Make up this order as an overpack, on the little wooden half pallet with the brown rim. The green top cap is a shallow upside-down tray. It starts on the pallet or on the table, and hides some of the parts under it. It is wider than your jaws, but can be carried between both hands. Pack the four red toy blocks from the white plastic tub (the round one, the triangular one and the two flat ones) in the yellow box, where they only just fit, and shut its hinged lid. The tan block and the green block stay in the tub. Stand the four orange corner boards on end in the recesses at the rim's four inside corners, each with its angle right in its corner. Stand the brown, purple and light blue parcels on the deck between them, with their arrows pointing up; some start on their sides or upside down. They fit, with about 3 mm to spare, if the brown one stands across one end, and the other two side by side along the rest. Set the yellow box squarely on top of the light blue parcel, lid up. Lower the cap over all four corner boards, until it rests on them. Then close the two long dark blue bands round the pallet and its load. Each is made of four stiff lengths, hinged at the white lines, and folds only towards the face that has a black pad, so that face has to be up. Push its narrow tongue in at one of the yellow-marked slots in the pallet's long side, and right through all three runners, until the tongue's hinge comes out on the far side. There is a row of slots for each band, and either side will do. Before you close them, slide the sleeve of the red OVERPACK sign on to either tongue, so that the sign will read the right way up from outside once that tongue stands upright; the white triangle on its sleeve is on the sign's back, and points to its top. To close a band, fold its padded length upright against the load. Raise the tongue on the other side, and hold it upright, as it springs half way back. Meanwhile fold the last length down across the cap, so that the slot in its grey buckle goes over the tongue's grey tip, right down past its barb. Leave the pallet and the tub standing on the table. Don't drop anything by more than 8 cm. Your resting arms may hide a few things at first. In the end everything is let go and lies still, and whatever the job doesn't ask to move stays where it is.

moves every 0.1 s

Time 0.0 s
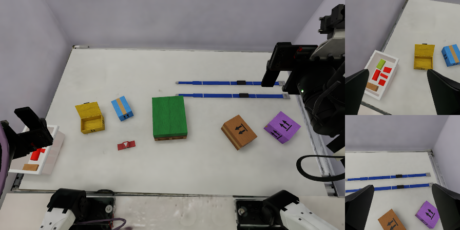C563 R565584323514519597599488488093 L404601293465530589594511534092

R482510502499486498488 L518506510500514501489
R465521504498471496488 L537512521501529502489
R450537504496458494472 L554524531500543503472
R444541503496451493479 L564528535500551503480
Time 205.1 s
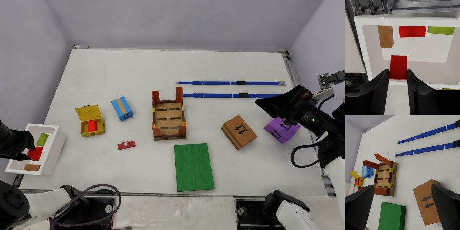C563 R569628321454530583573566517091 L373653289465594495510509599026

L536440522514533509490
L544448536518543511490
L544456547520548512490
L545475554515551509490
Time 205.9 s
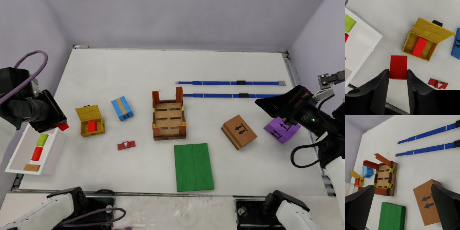C563 R569628321454530583573566517091 L403641315476586544586497551026

L549539557496541502490
L538541545497529501490
L530538535499520500490
L519533520501510499490
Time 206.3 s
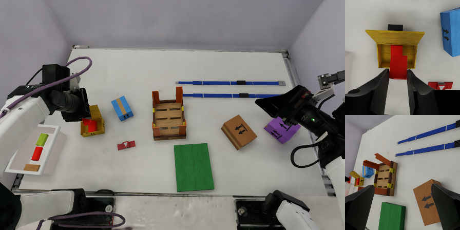C563 R569628321454530583573566517091 L414656326489591541597501524026

L513529511501505499490
L509518508502503499490
L506508508503502499490
L505499510505501499490
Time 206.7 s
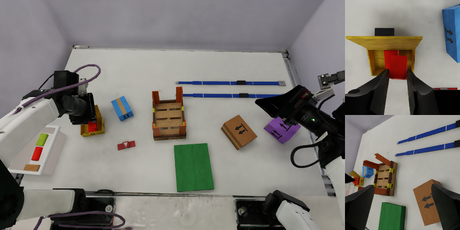C563 R569628321454530583573566517091 L416663326490592539598502522026

L505496509505501499490
L505497506504501499490
L505497505503501499490
L505497504
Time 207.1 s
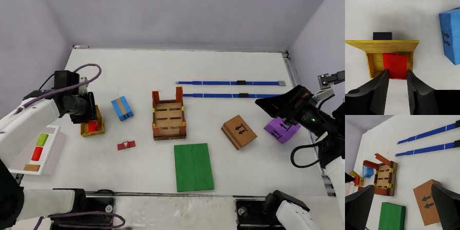C563 R569628321454530583573566517091 L416663327490591541598501521026

L503497503
L502497502
L501497501
L500497500
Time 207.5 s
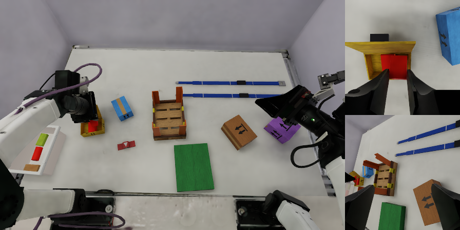C563 R569628321454530583573566517091 L417663328491590542598500520026

L500497500
L500498500
L500498500
hold
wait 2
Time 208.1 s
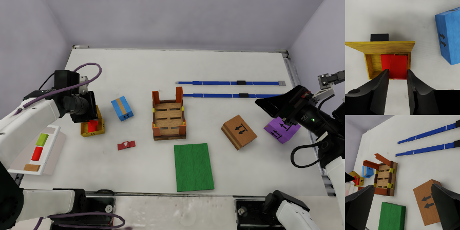C563 R569628321454530583573566517091 L417662328491590542598500520026

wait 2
L501503499500499502490
L502505498501499504490
L503508498501499506490
L501509498502498507490
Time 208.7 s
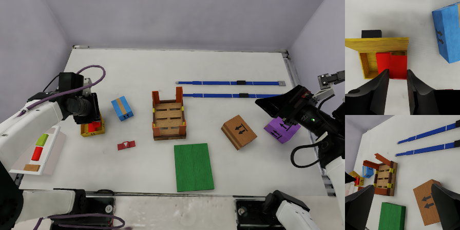C563 R569628321454530583573566517091 L419664327491590542598501519026

L498508500503497508490
L497507501503496509490
L495503502503497507490
L494501503502497506490
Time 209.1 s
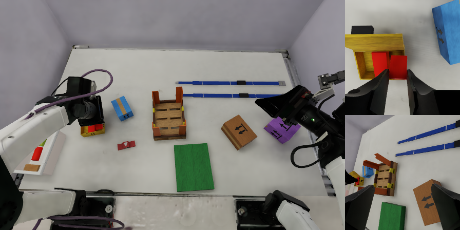C563 R569628321454530583573566517091 L421666326486589544598506520026

L492500503502497504490
L493500502501497504490
L494500501501498503490
L494500501501498503490
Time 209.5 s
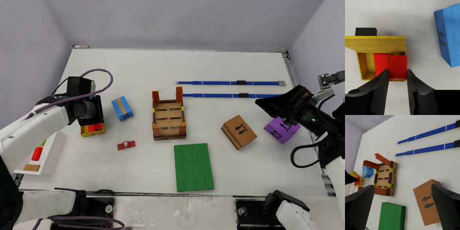C563 R569628321454530583573566517091 L420666327484588544598507521026

L495501500
L496501500
L498500500
hold
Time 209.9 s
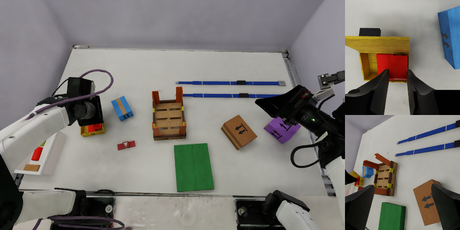C563 R569628321454530583573566517091 L419666327482588545597509522026

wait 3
L499500500499500499490
L497501500497499499490
L498501500
hold
hold
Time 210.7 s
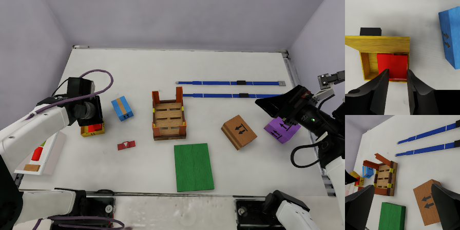C563 R569628321454530583573566517091 L419666326482588544597509522026

hold
hold
hold
L500500502
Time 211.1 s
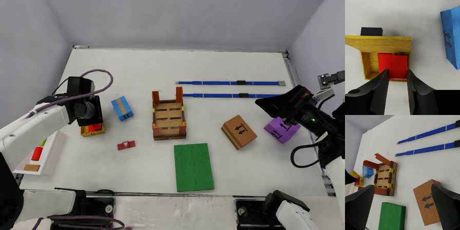C563 R569628321454530583573566517091 L418667326481589543597509522026

hold
hold
hold
hold
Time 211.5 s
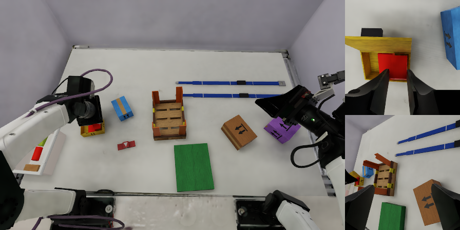C563 R569628321454530583573566517091 L418667326482589542597509522026

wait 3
L501502501502500500490
L503505500
L504507500504501501490
L505510499504501501490
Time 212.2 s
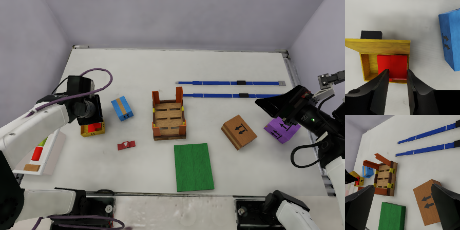C563 R569628321454530583573566517091 L419667327482588544597508523026

L505513495503501501490
L503513491
L503511491
L502507492499501501490
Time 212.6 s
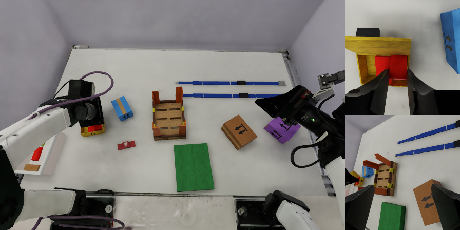C563 R569628321454530583573566517091 L419669327482588545597508523026

L501504492497501500490
L501504492497501500490
L501504492497501500490
L503504492497502501490
L502504492497501501490
L502504492497501501490
L501504492497501501490
L501504492497501500490
L500500500500500500490
L500500500
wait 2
L500497499
L500493498
L500488497
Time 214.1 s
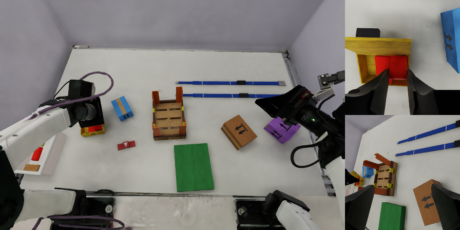C563 R569628321454530583573566517091 L419669326482588543597508523025

L500482498
L503475503502501500490
L506468509505502500490
L511468515506503499490
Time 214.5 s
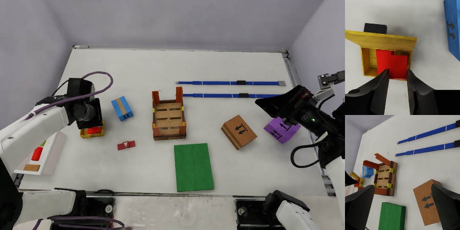C563 R569628321454530583573566517091 L419666323482590540597510522025

L513470518505503499490
L507480516505502499490
L502488514505500499490
L497498510504499499490
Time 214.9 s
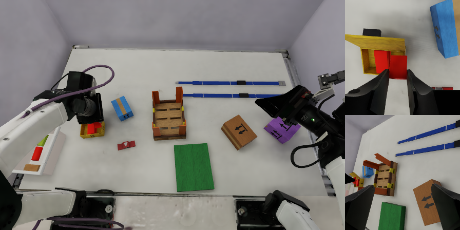C563 R569628321454530583573566517091 L422661325484589542598509519025

L495502509503499500490
L494504509503499500490
L493505509503499500490
L494504509504498500490
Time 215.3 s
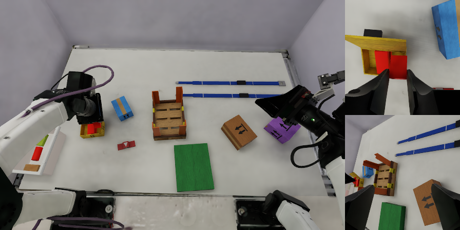C563 R569628321454530583573566517091 L421662326483590541598509520025

L495502509504499500490
L497502508504499500504
L497503507503500500490
L497503507503500500493
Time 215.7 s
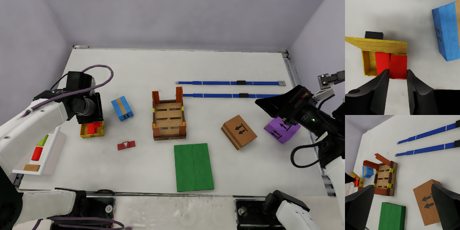C563 R569628321454530583573566517091 L421662326483589542597509521025

L497502506503500500493
L498502505502500500493
L499501503
hold
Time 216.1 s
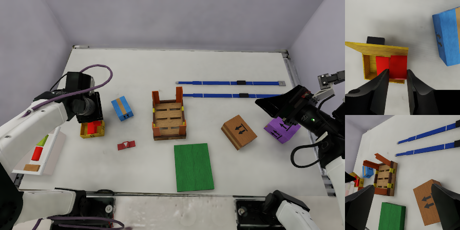C563 R569628321454530583573566517091 L420662328483588544597508521025

hold
hold
hold
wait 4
L499502496501503500490
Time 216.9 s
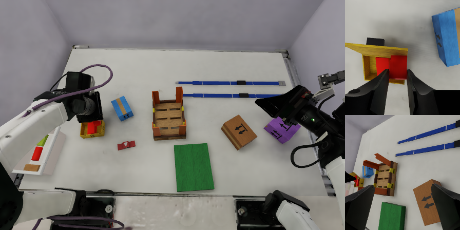C563 R569628321454530583573566517091 L420663328483588544597508521025

L499503494502506500490
L499505493502506500490
L500499497503505499490
L501495502505504499504
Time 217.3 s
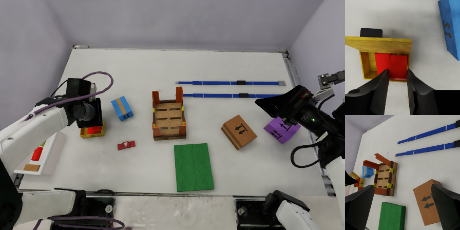C563 R569628321454530583573566517091 L419667324485590542598509516025

L500495502505503499500
L500497500504503500490
L500497499503502500490
L500495502503502500490
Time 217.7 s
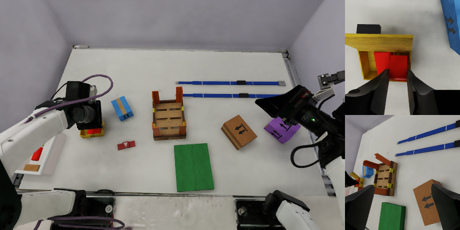C563 R569628321454530583573566517091 L419669322486590541599509514025

L500493504504501499504
L501492505504501499500
L501492505504500499490
L501492504504500500490
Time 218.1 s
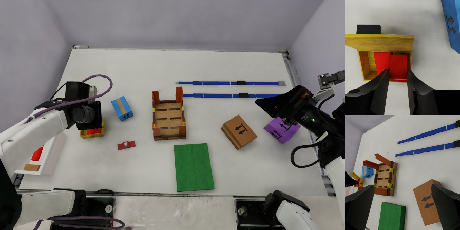C563 R569628321454530583573566517091 L419669323487590541599508514025

L501492504504500500490
L501492504504500500504
L501494503
L501497502501500500490
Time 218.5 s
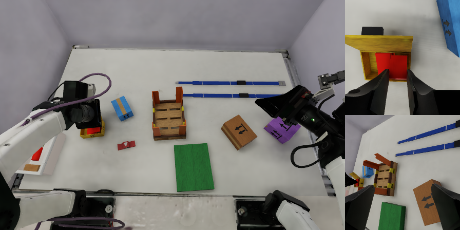C563 R569628321454530583573566517091 L419667324487588545599508514025

hold
hold
L501501500500500500504
L502501500
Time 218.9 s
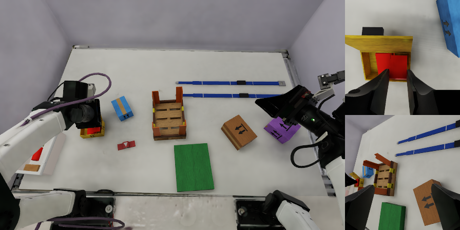C563 R569628321454530583573566517091 L419666324487588545599508514025

L503502501500501500490
L502502501
L502502501
L502502500499500500504
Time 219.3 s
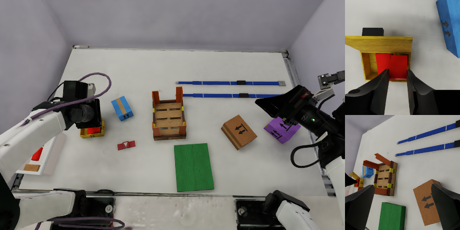C563 R569628321454530583573566517091 L419666324487588545599508514025

L502502500
L502502500499500500490
L502502500
L501502500
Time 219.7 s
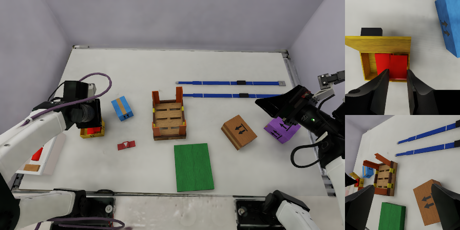C563 R569628321454530583573566517091 L419666324487588545599508513025

L501502500499500500504
hold
L500501500500500500490
hold
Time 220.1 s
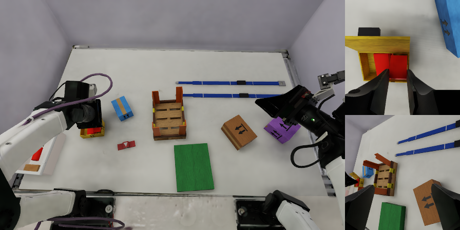C563 R569628321454530583573566517091 L420667324487589544599508513025

hold
L500499501500500500504
L500501500501499500500
L500503500502498500490
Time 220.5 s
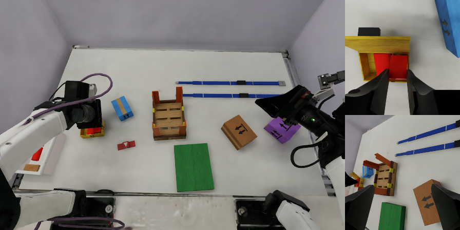C563 R569628321454530583573566517091 L420667324487589545599508513025

L500506498502498500490
L499508496502498500504
L499508495
L499506496500500501490
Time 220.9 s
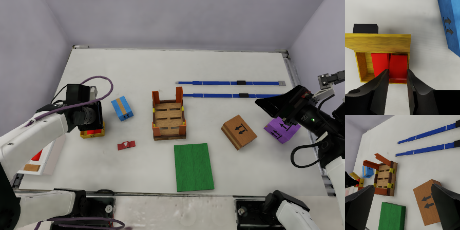C563 R569628321454530583573566517091 L420670323487589544599507514025

L500503498500501501490
L500501499500501501504
L500502498
L499502498500501501490
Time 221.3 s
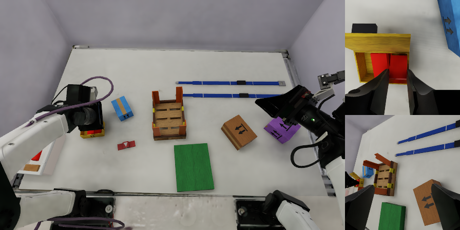C563 R569628321454530583573566517091 L420670323487589545599507514025

L499502498
L499502498500501501504
L499502498
L499501498500501501490
